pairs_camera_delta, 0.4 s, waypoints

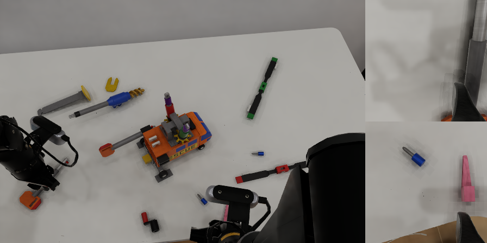R 89 215 643, 5 10 99, 99 15 -6, 27. L -313 132 726, 1 52 85, 85 44 -28, 27. Camera 718, 0 -51 -86

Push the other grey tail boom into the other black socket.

R: position x=+0 y=+0 z=+0 rotation rx=+0.0 ry=+0.0 rz=+0.0 grip=-1 | L: position x=-1 y=+4 z=+15 rotation rx=+0.7 ry=+0.0 rz=+0.2 grip=+1
